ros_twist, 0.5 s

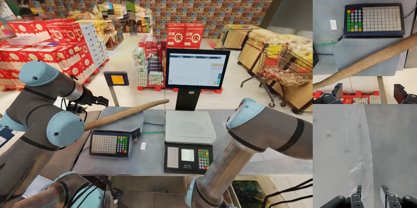R 564 -539 36, -10 -2 -99, -19 98 0, 36. L 373 361 434, 51 -2 -86, 0 100 -2, 87. Camera -28 5 847, 73 9 -68, 12 -99 -1

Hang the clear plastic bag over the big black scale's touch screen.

right_twist: {linear: {x: 0.003, y: -0.001, z: -0.032}, angular: {x: 0.00, y: 0.00, z: 0.04}}
right_gripper: {position: 0.036}
left_twist: {linear: {x: 0.000, y: 0.000, z: 0.000}, angular: {x: 0.00, y: 0.00, z: 0.00}}
left_gripper: {position: 0.088}
